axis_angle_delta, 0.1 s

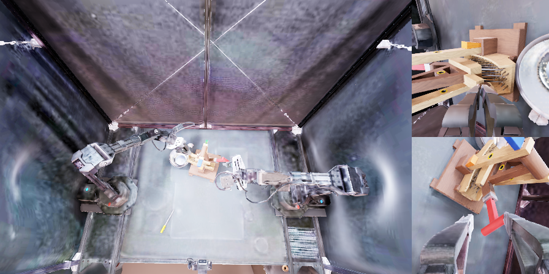R 97 -100 241, 37 54 -76, 80 24 55, 34. L 209 83 128, -20 -75 -63, 19 60 -78, 0. Camera -165 3 1142, 42 -1 -91, 1 -100 1

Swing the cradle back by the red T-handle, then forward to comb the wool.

right position: 0.2 -0.4 0.1; rotation: 0.48 0.80 -0.35 11.5
left position: 0.0 0.0 0.0
